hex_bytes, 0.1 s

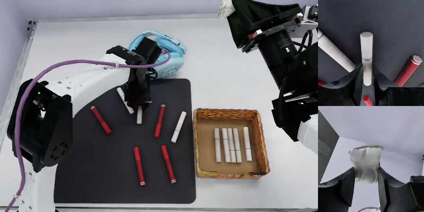R 137 352 393, -37 -29 88, -6 95 29, 37. L -93 716 355, -1 98 18, 100 1 -2, 14. Camera 737, -4 89 45, 100 4 0

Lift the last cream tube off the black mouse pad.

80D96485373E800824FFF8548446DE7559019C4FFF
